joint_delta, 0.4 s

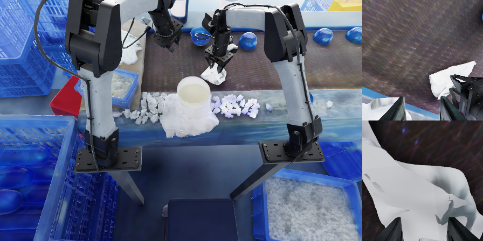R joints 27 138 111 -66 0 75, 404 -106 30, -4 -2 -100, -74 -67 4, 41. L joints -27 111 95 -55 8 -72, 385 83 169, 24 -27 -93, 64 -68 36, 32. Camera -256 112 705, 51 -6 -86, -6 -100 4

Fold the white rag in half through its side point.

R501494500509496500501 L500500500500500500499
